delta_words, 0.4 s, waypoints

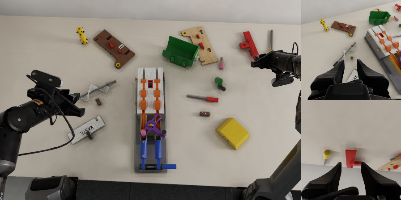R 434 787 499, -12 77 62, -98 1 -20, 41. L -235 622 271, 25 74 62, 93 0 -38, 27. Camera 840, -1 93 38, 100 1 0

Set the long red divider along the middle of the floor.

R down 1 away 3 tipleft 1 open 1 L right 0 open 1
